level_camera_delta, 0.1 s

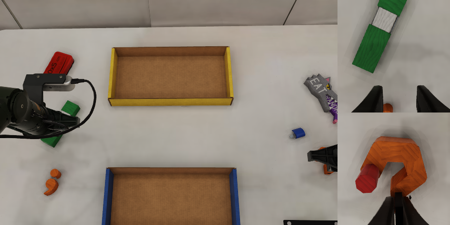R 376 813 210, 0 100 0, 100 0 -7, 6. L -281 729 280, 0 98 18, 100 0 -1, 29. Camera 857, -2 92 40, 100 2 0

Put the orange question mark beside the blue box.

R485465520500490500494 L500500500500500500501
